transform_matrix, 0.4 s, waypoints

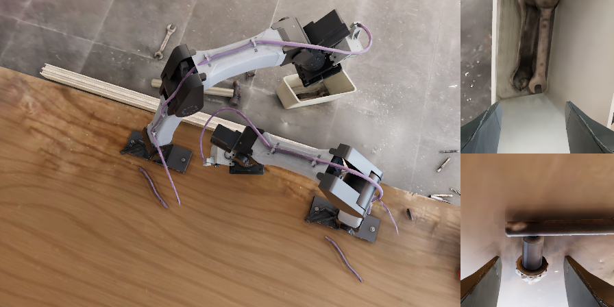R 71 -3 13, 0 -2 -100, 95 31 -1, 42. L 333 -62 164, 34 -46 -82, -80 -60 1, 43. Camera -110 22 920, 20 7 -98, 34 -94 0
right matrix: -0.315 0.949 0.001 0.071 0.949 0.315 -0.022 -0.003 -0.021 -0.006 -1.000 0.013; gripper: 0.042
left matrix: 0.497 -0.801 0.335 0.333 -0.657 -0.599 -0.458 -0.062 0.567 0.008 -0.823 0.164; gripper: 0.043

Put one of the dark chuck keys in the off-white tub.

right matrix: -0.332 0.943 0.003 0.071 0.943 0.332 -0.021 -0.002 -0.021 -0.004 -1.000 0.002; gripper: 0.000
left matrix: 0.576 -0.714 0.399 0.342 -0.576 -0.700 -0.421 0.014 0.580 0.012 -0.814 0.189
